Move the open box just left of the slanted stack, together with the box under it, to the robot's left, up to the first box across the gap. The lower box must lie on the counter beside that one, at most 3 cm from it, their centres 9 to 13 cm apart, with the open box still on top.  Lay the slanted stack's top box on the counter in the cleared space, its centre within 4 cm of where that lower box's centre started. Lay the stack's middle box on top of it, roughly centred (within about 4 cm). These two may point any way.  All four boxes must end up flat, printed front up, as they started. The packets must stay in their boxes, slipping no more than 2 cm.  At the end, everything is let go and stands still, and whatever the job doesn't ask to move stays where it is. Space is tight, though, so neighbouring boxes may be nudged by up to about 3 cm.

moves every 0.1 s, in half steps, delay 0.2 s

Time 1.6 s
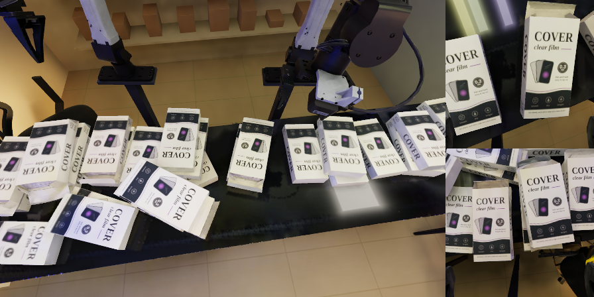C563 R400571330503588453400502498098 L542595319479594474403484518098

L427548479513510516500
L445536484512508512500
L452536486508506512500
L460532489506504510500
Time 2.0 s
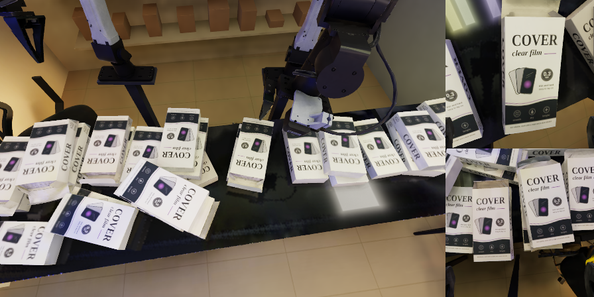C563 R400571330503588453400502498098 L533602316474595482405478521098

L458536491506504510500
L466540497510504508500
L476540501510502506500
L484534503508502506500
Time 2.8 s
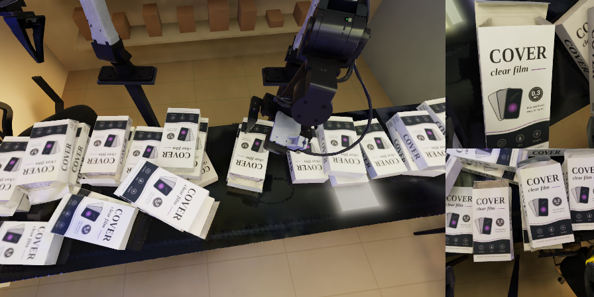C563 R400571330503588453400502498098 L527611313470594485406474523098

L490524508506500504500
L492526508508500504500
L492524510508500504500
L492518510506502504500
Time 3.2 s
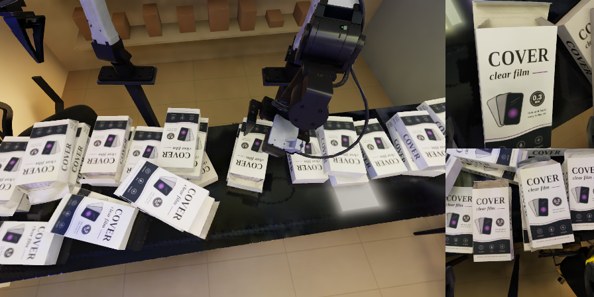C563 R400571330503588453400502498098 L526614313469594485407473523098

L492514510506502502500
L494512510508502502500
L494510510506502502500
L494508510506500502500
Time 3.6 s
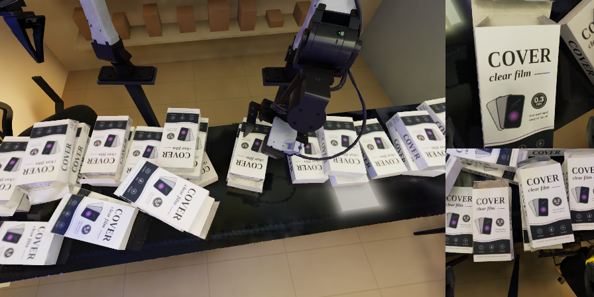C563 R400571330503588453400502498098 L526615313469594485407473523098

L494508510506500502500
L494508510508500502500
L494508512508502502500
L494508512508502502500
L494508512508502502500
L494508512508502502500
L494508512508502502500
L494508512506500502500
L496504510
L498502506
L500502506
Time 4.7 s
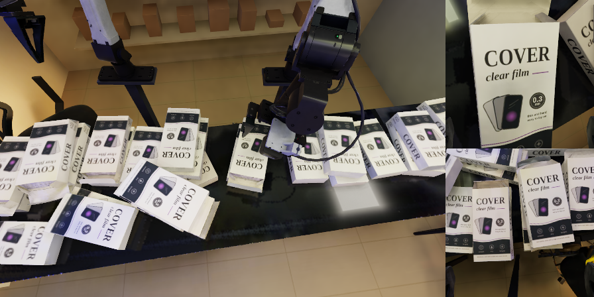C563 R400571330503588453400502498098 L525616313468594486407472523098

L502502506
L502502506
L502502506
L502502506
L502502506
L502502504
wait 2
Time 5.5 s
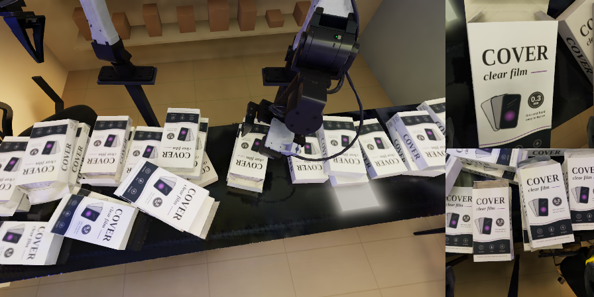C563 R400571330503588453400502498098 L525616313468594487407471523098

hold
L500508502
L500518502
L500536502
L496544496498502502500
L494550492
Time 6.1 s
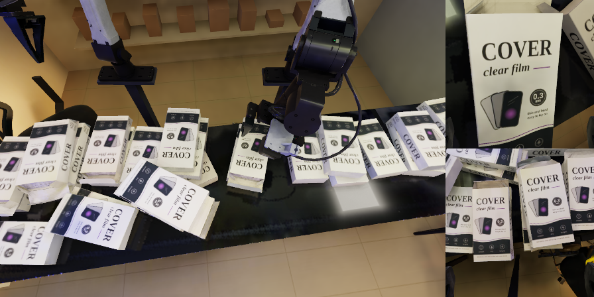C563 R400571330503588453400502498098 L525619315468594489407471522098

L492552488494502502500
L486548488492502502500
L480540487492502500500
L472524487490502498500
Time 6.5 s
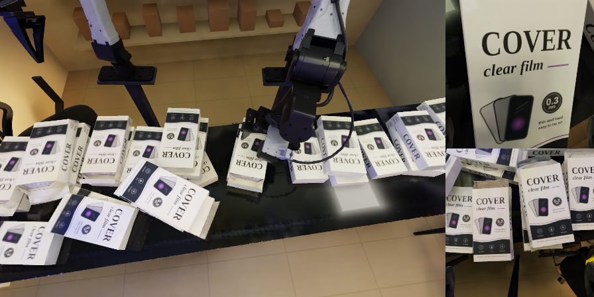C563 R400571330503588453400502498098 L526627317468594491407471522098

L470516487490500494500
L476516489489500482500
L484520489487498470500
L486524490485498459500
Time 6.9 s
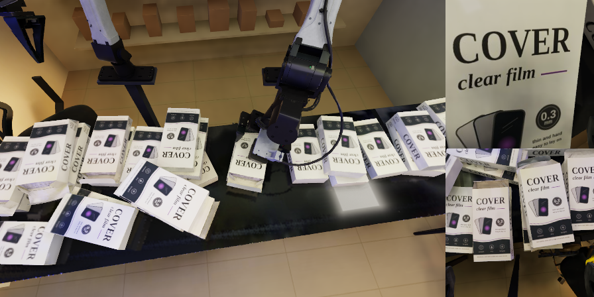C563 R400571330503588453400502498098 L522631317469595489407473524098

L486522488484498455500
L491518484482496453500
L497512482482496453500
L503512482483496459500
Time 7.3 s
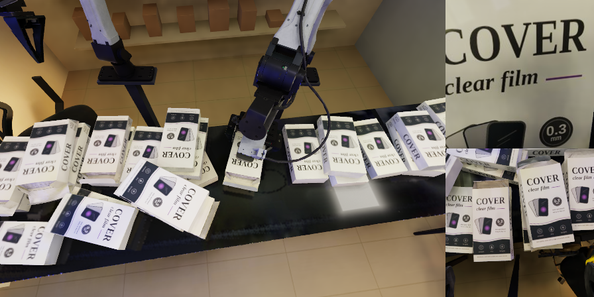C563 R400571330503588453400502498098 L519635319488598485404492527098

L509514480485494463500
L517512481487496474500
L523508479489496480500
L529502477490498488500
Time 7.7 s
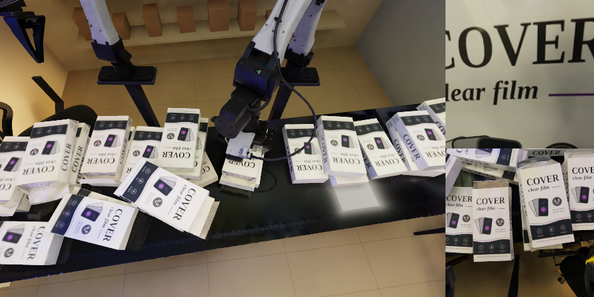C563 R400571330503588453400502498098 L518638318506598480404511527098

L535502477492498492500
L537510479496498502500
L541512479498498508500
L537508481498498508500
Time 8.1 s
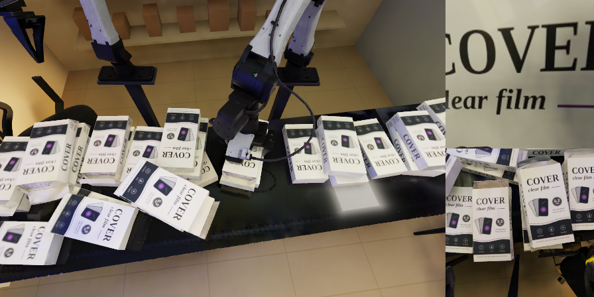C563 R400571330503588453400502498098 L519639318509597479405514527098

L529502483498500510500
L525498483496500510500
L529498483496500510500
L529496483496500506500
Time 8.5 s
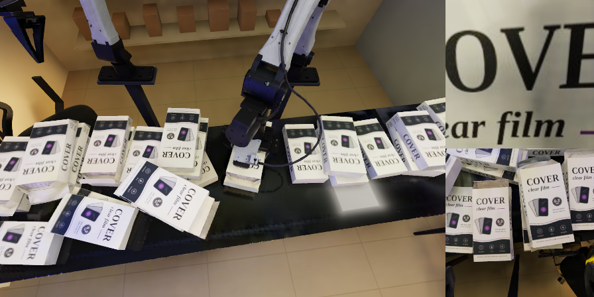C563 R400571330503588453400502498098 L521643317501598482404506526098

L529496483494500504500
L529498485494498502500
L526496487494498498495
L527494485494498496495
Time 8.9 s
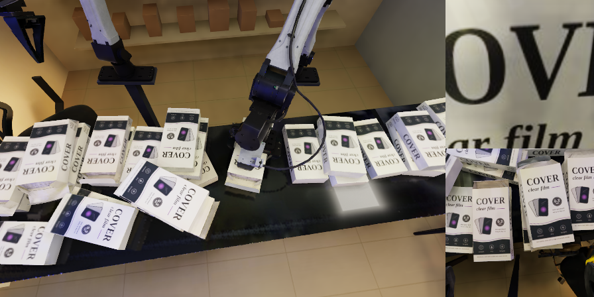C563 R400571330502588453400502498098 L522644317493598484404498527098

L529492485492498492494
L529492485492498492494
L529492485492498492494
L529492485492498492494
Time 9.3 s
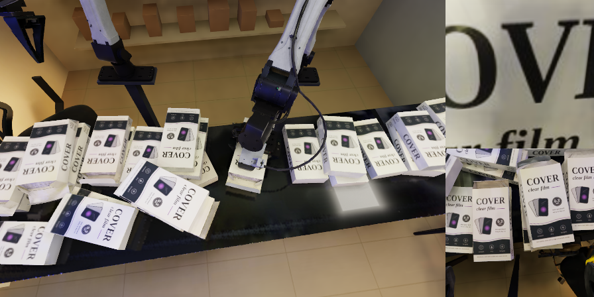C563 R400571330502588453400502498098 L522645317491598484404495527092

L529492485492498492495
L529492485492498492495
L529492485492498492507
L529492485492498492500
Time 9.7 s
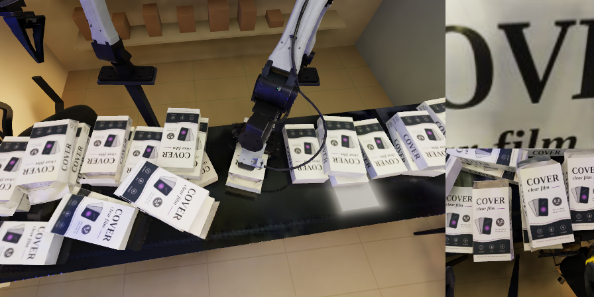C563 R400571330502588453400502498098 L522645317491598484404495527092

L526492487492496492500
L522492487492496492500
L522492487494496492500
L522492487494496492500
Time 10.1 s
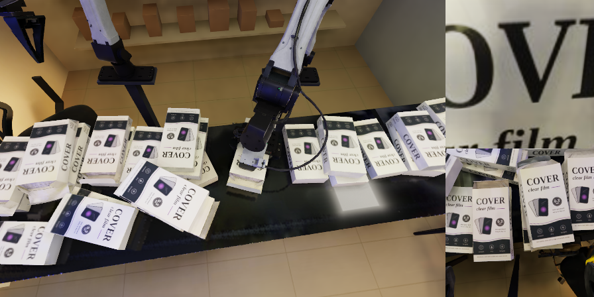C563 R400571330502588453400502498098 L523645316491598484404495527092

L522492487494496492500
L522492487494496492500
L522492487494496492500
L522492487494496492500
L520492489494496492500
L516492491494498492500
L510492492494498494500
L508492492494500494500
L508492492494500494500
